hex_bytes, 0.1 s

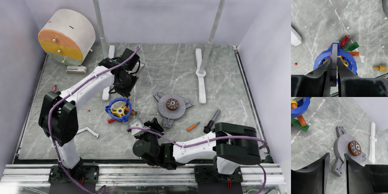R 55 838 372, -16 17 97, 73 -64 24, 27. L -57 817 494, 20 93 31, 86 -1 -50, 9. Camera 954, 3 86 51, 100 -4 0

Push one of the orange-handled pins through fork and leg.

800800800800800800B1D8007EB8048457FE754FFF
